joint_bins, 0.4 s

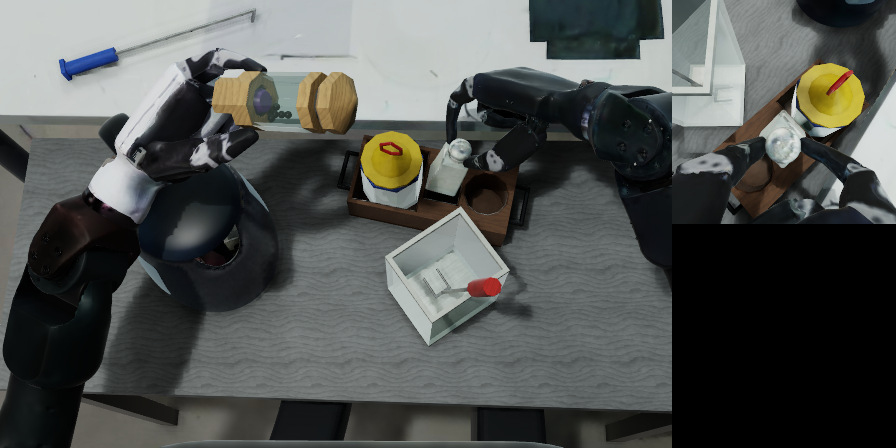R joints -44 -19 16 19 -23 0 54, 495 -53 47, -32 49 -81, 82 58 3, 22, tips 0 100 167, -3 145 180, -10 98 117, -31 99 119, -48 100 120. L joints -24 26 -8 -9 -48 12 -16, 431 123 278, -20 -89 40, 97 -11 23, 41, tips -8 106 159, -6 171 167, 8 110 110, 33 113 109, 41 115 111. Camera 148 -3 849, 31 9 -95, 5 -100 -8

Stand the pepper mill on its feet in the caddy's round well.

127 127 130 128 130 129 127 0 128 128 128 128 128 128 128 128 128 128 128 128 128 128 128 128 128 127 129 128 127 128 0 128 128 128 128 128 128 128 128 128 128 128 128 128 128 128
